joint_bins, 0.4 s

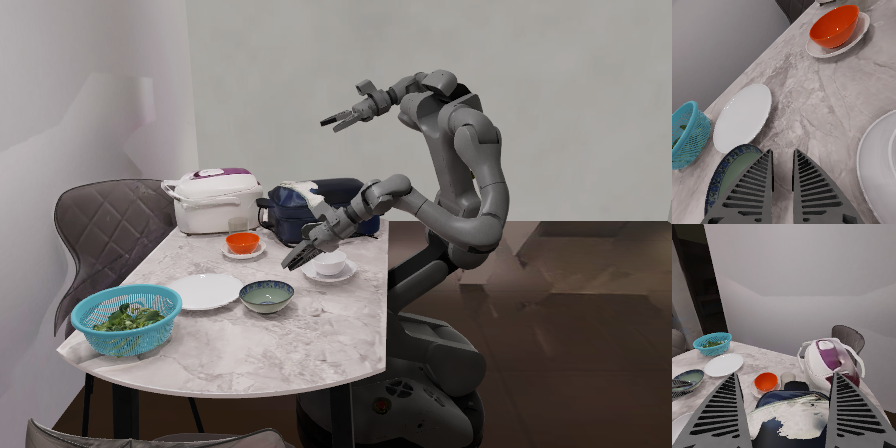R joints -121 -8 139 -168 141 -69 -1, 264 -319 403, 94 3 -35, 2 -100 -2, 119. L joints 68 41 24 -142 23 65 -42, 541 110 86, 69 -31 -65, -71 -48 -52, 27. Camera 964 1688 810, -32 -88 -34, -94 34 0

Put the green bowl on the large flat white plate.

128 128 128 128 128 128 128 253 142 122 116 128 141 126 124 60
